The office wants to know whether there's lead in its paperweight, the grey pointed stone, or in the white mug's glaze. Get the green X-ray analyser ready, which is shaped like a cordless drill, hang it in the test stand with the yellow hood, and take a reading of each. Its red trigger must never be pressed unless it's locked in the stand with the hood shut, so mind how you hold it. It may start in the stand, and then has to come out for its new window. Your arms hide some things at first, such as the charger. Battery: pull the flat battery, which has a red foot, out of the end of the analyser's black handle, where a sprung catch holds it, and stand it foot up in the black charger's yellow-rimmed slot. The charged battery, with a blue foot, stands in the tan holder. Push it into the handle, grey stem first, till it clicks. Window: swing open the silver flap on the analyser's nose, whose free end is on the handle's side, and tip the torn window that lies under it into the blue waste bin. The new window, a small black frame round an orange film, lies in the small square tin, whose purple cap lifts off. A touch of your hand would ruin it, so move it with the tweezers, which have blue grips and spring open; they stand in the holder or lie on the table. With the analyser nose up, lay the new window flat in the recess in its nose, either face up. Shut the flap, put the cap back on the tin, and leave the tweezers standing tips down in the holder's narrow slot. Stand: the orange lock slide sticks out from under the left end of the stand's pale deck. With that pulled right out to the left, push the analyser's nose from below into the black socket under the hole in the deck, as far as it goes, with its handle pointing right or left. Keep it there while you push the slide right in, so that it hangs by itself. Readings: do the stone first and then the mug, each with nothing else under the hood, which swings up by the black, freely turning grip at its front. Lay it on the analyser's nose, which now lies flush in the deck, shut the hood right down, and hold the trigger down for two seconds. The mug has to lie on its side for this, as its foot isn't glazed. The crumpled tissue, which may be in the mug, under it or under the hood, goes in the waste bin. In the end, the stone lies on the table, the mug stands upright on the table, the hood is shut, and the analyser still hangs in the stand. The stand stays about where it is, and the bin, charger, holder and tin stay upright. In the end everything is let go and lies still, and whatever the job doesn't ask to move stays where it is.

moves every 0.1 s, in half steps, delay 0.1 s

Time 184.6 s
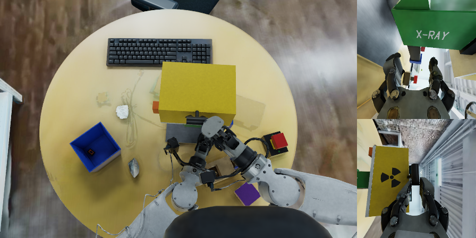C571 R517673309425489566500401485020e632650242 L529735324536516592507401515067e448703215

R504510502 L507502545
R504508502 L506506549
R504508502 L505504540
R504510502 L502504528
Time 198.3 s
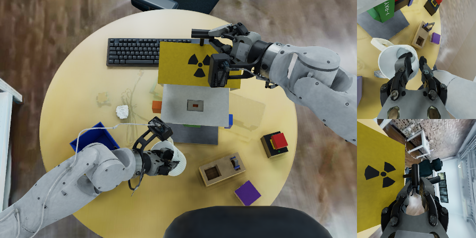C571 R519642350425528560503411545020e622631256 L498715289558578521568467434016e395668231

R501512430522502500490 L493604510517504545490e544536533
R501516432522502500490 L495594508515504539490
R501522432522500498490e531534462 L498566506510502529490
R501526434522500498490e527536464 L500540502507502519490
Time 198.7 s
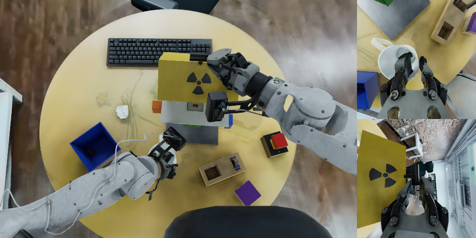C571 R518646335426518564501404529020e629635249 L495734291534589529572496431016e402673237

R501532438520500500490 L500516502503502508490
R503536440520500502490 L500504500
R502540444520502502490
R502544448522502500490
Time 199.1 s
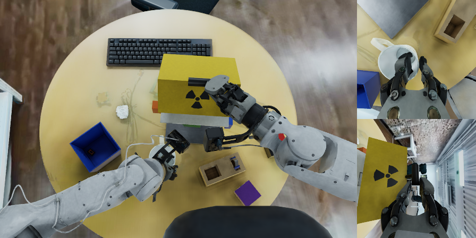C571 R517654323426508566501401514020e633642243 L495737291530590530572499430016e405674239

R502548452522500500490
R504552454520500500490
R503552462518502499490
R502550468516502499490
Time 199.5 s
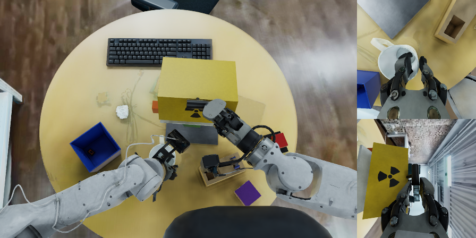C571 R517664313425499567499400497020e634647241 L495736292530590531572499430016e405674239

R502546476514502501490
R501544482512500501490e496532496
R501536486510500501490e496530496
R501532490508502501490
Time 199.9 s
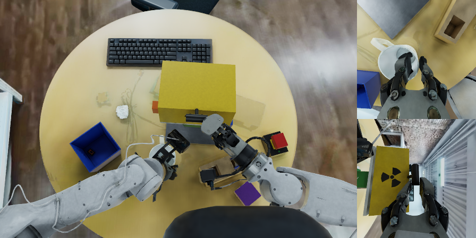C571 R516673308426492566499401488020e633652240 L495736292531590531572499430016e405674239

R502516496
R502512498
R502512498
R502512498
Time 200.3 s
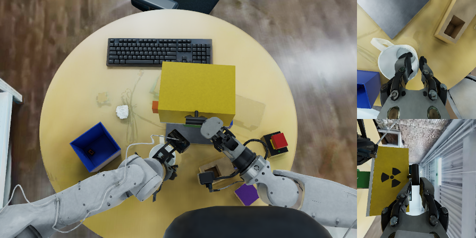C571 R516673308426489567500401484020e633654240 L495736292531590531572499430016e405674239

R502512498
R502512498
R502512498
R502512498
R502512498
R502512498
R502512498
R502512498
R502512498
R502512498498500498527 L500510500
R502512498498500498527 L500520498
R521510486498500498521 L500526496
R540500475500502500505 L500526494
R559504458 L500516496
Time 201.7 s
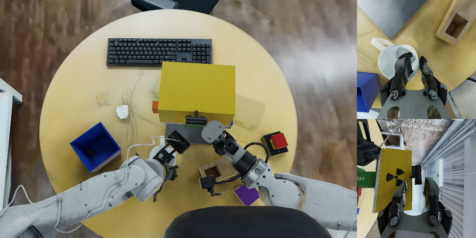C571 R519676304425492566499401486045e635653236 L495740291531590531572499430016e405675238

R570504447 L498506498
R559506462 L500502500500500500527
R542504479 L500502500500500500527
R521498492 L498502500500500500521
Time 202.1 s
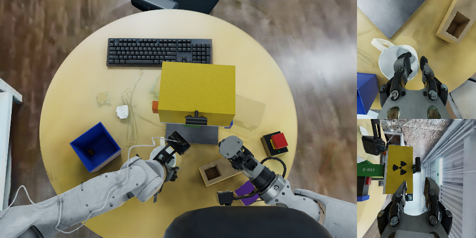C571 R529677295425492566499401487046e640649225 L495741291531590531572499430037e405675238

R512498501
R506496504
R506496504 L498504498
R506496504 L498504498
R506496504
R508496505
R508496505
R506496504
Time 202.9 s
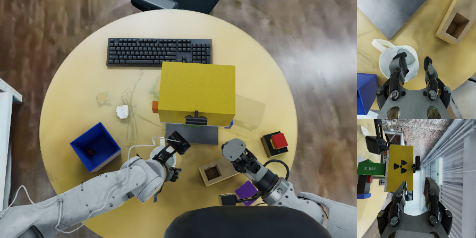C571 R530677295426492567499401487046e641648222 L496740291531590531571499430041e405675238

R504496504
R504496504
R504496504
R504496504
R504496504
R504498504
R502498502
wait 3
L496478498
L492456493
L490430495
L486418495
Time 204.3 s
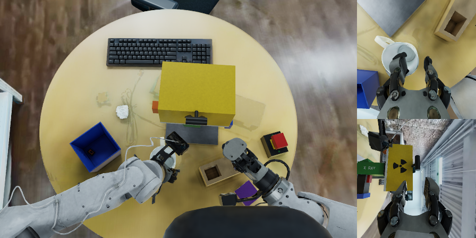C571 R530677295426491567499401486046e641648222 L493734289530591530572499430041e402672237

L459446515502492496506
L435476535503484492506
L408502555500476494510
L394510570500470496508
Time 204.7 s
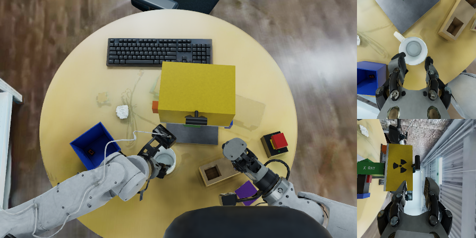C571 R530677295426491567499401486046e641648222 L482727295531589533578496438049e396667234

L397518584496468500511
L409524593492470501508
L424526606490470505511
L435528613487470509508
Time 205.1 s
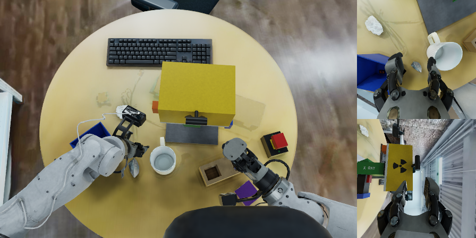C571 R530677295426491567499401486046e641648222 L462733313521592534590495457062e397666235

L445528618485472509511e567522571
L445532616485472511508e576514578
L452528603487472509507
L455524587489476509500
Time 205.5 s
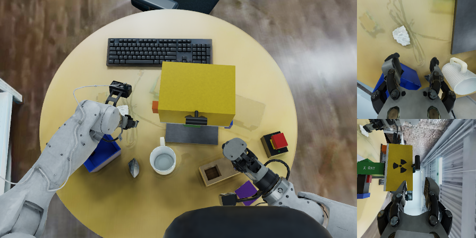C571 R530677295426491567499401486046e641648222 L450740335508596527597499476074e409669248

L468518558494484506500
L479510537496490504500
L493504517
L502498506
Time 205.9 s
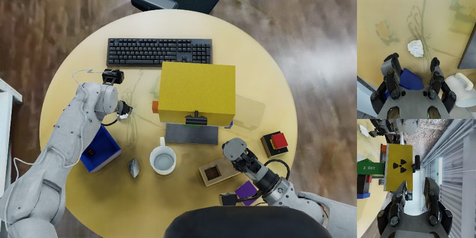C571 R530677295426491567499401486046e641648222 L445743344503597524599501485075e417668256

L504498500
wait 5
L504518506
L505536510
L502528506
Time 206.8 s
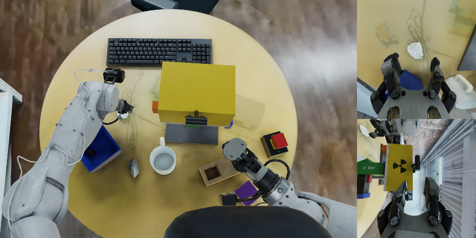C571 R530677295426491567499401486046e641648222 L446746345503597525599501484075e419668257

L498526504
L500528504
L500528502
L500524502
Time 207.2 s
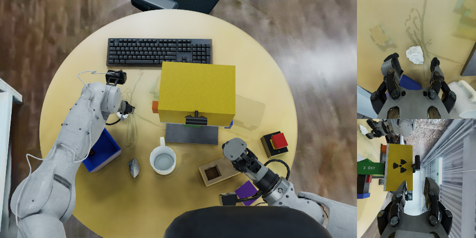C571 R530677295426491567499401486046e641648222 L446751346503597524599501484075e423669258

L498518502
L498516500
L498516502
L500518500
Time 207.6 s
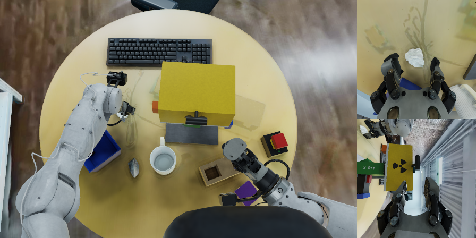C571 R530677295426491567499401486046e641648222 L446754347503597524599501484075e425670259

L500516500
L498512500
L498508500500500500460
L498504500500500500460
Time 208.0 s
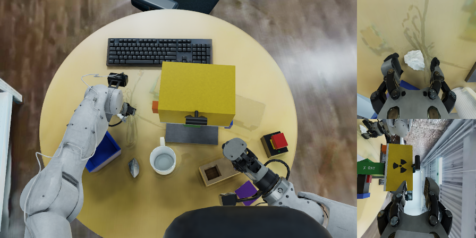C571 R530677295426491567499401486046e641648222 L446756347503597524599501484063e427670259

L500502500500500500460
L500502500500500500460
L500502500500500500462
L498502500500500500462
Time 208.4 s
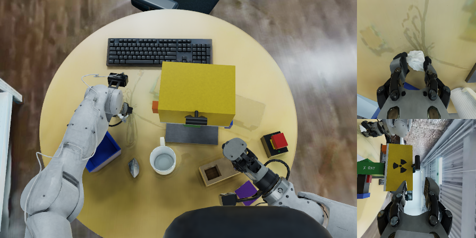C571 R530677295426491567499401486046e641648222 L446757347503597524599501484038e426670259

L498500500500500500462
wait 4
L500478500
L500454500
L498424496500500500490
L499404490498498500490
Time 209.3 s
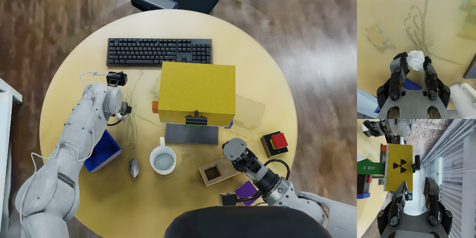C571 R530677295426491567499401486046e641648222 L446749345502597523599502484037e421668257

L487396459494496500490
L477396430492496499490
L461422407492496499490
L456448392492496499490
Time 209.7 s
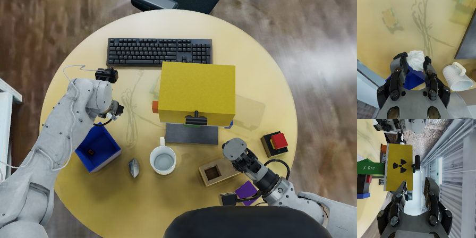C571 R530677295426491567499401486046e641648222 L441729332501599517599501488037e407662250

L453478386492494501490e413462425
L452494388494494502490e422456424
L460522415494498504490
L476542444494500502490
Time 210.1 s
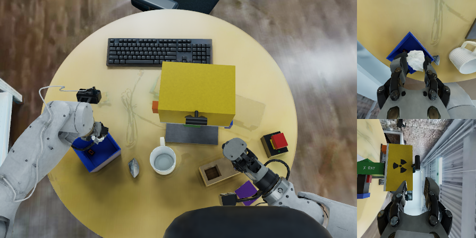C571 R530677295426491567499401486046e641648222 L431728311500599512600501492037e393658238

L492560469
L495568488
L498572494e508512505
L498570496e510512507
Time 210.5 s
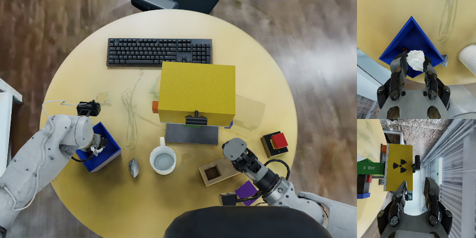C571 R530677295426491567499401486046e641648222 L430741308500599511600501492037e392660235

L498554498
L500542498
L500524498500498500515
L500508498500498500515
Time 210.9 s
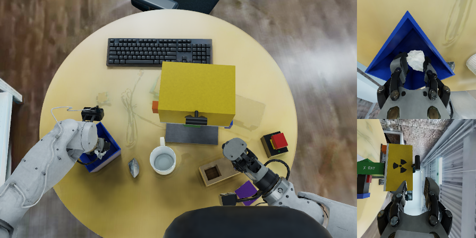C571 R530677295426491567499401486046e641648222 L430749307500599511600501493038e394662235

L500500500500500500512
hold
hold
hold
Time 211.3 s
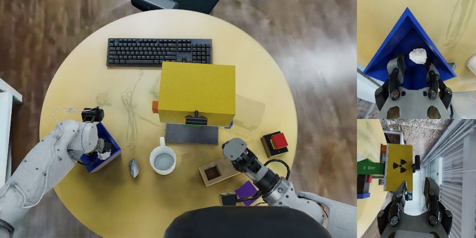C571 R530677295426491567499401486046e641648222 L430749307500599511600501493050e394661235

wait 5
L500482500
L500464500
L500434504
L502412504
L494402498
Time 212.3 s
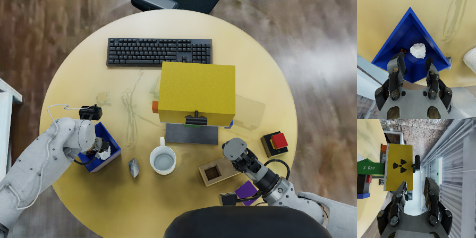C571 R530677295426491567499401486046e641648222 L430738306500600509600501493050e391657234

L487402487
L478416478
L476426474e472446470
L482450479e480454476
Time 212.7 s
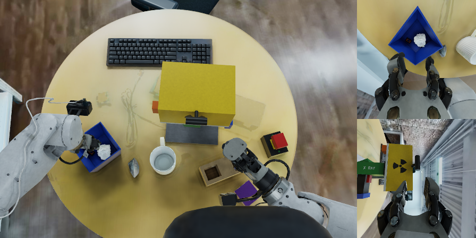C571 R530677295426491567499401486046e641648222 L426721302500600510600500493050e387650230

L487468489
L496486494
L498496498
hold
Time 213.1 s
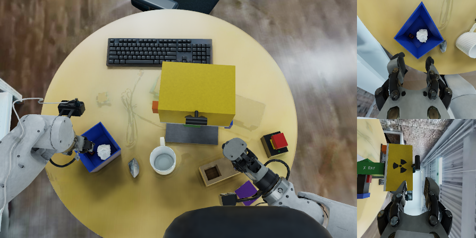C571 R530677295426491567499401486046e641648222 L424717301500599511600501493050e384645227

hold
hold
hold
hold
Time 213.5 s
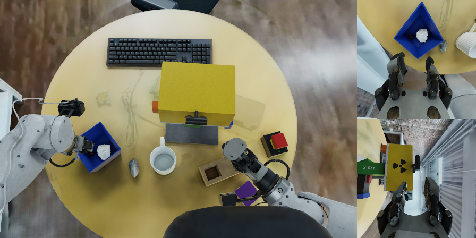C571 R530677295426491567499401486046e641648222 L424717300500599511600501493050e384645227

hold
hold
hold
hold
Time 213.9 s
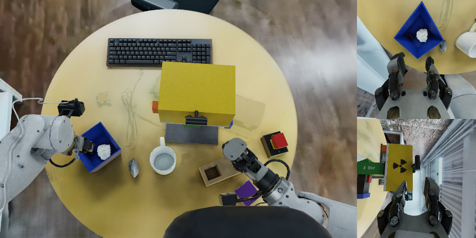C571 R530677295426491567499401486046e641648222 L424717300500599511600501493050e384645227

hold
hold
hold
hold
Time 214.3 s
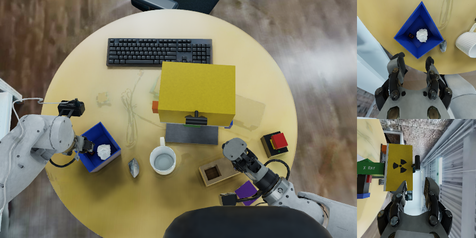C571 R530677295426491567499401486046e641648222 L424717300500599511600501493050e384645227

done
